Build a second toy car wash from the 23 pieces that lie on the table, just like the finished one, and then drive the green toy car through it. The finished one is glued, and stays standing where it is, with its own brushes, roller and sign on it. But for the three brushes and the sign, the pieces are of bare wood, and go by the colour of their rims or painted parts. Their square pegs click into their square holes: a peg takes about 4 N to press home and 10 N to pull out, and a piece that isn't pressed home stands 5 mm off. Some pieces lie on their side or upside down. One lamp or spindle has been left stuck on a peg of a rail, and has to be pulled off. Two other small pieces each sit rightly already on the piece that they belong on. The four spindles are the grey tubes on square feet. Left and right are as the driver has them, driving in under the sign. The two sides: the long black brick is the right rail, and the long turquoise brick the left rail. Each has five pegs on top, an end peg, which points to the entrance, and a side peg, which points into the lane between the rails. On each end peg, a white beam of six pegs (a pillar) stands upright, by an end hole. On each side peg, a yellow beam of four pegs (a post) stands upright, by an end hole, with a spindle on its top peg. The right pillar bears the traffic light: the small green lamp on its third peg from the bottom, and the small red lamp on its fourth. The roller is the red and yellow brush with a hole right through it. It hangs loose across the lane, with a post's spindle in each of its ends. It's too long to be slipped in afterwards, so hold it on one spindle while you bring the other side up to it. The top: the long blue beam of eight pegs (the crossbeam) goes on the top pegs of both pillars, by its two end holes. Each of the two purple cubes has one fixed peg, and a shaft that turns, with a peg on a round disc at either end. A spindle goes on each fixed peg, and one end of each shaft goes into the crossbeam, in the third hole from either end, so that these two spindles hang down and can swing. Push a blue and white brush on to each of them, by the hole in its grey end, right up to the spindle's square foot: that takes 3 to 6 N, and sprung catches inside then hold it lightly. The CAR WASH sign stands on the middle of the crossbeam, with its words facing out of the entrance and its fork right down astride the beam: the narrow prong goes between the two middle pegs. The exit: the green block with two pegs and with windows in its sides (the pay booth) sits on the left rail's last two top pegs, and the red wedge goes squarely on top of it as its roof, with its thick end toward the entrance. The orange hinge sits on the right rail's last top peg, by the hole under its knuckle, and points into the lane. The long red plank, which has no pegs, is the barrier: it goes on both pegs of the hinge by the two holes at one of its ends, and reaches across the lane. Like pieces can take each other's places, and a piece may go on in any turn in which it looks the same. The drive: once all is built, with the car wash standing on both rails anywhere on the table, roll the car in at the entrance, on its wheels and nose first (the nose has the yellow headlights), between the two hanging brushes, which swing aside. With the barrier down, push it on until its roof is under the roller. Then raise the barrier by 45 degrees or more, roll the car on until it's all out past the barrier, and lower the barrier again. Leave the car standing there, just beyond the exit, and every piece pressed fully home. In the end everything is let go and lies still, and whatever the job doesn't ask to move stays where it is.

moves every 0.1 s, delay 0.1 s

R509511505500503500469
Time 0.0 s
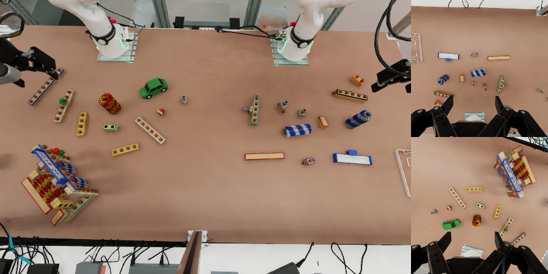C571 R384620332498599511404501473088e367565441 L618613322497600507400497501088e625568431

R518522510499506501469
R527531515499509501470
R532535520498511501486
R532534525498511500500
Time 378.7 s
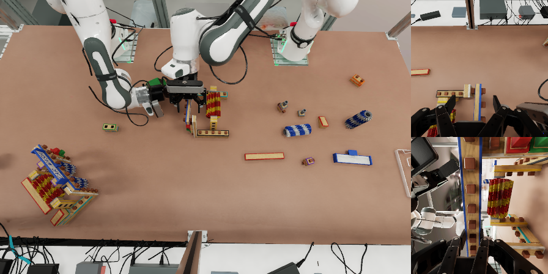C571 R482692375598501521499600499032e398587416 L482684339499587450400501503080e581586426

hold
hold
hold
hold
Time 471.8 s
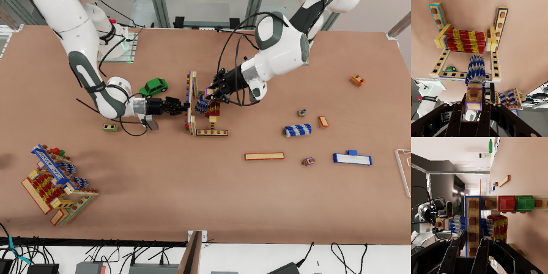C571 R482692351600499499501600500032e385590406 L500669352430571503501505400032e607569436

L490529495495501500490
L490529494496501500490
L490529494496500500490
L490527494496500499490
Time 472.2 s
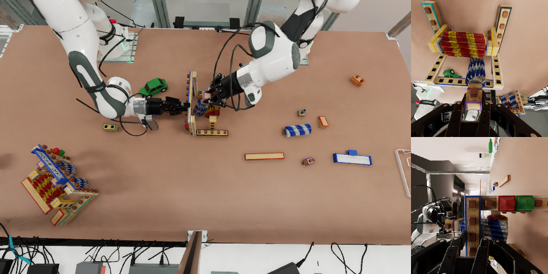C571 R482692351600499499501600500032e385590406 L498677352430571503501505400032e605571432

L490526494495500498490
L490524495495501496490
L490522495495501496490
L491519495495501495490
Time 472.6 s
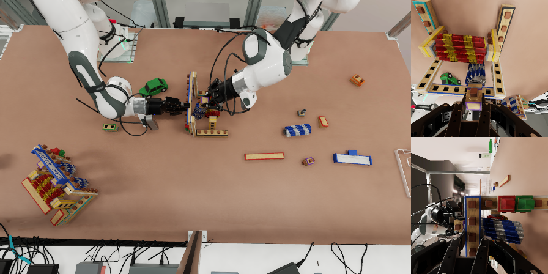C571 R482692351600499499501600500032e385590406 L495684352431573502501504400032e602574428

L493518495495501494490
L495515495496501493490
L497513495496501493490
L498511494496501494490
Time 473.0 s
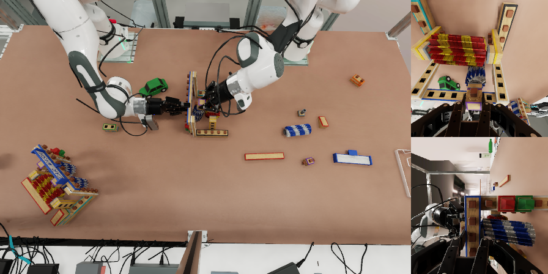C571 R482692351600499499501600500032e385590406 L493689352434575502501504400032e599576426

L499511493496501494490
L499511494496501494490
L500511494497500494490
L500509494497500495490
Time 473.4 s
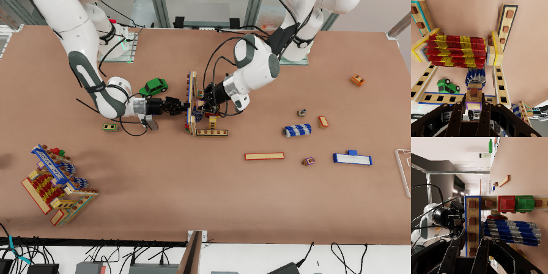C571 R482692351600499499501600500032e385590406 L492691352436577502500504400032e598577425

L501506494496500496490
L502504494496501497490
L502503494496501497490
L502503494496501497490
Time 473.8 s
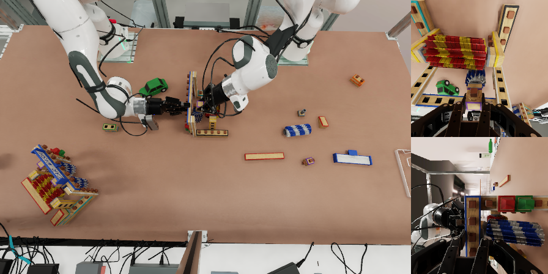C571 R482692351600500499500600500032e385590406 L492692352437578502501504400032e597577424

L502503494496501497490
L502502496497500498490
L501502498
hold
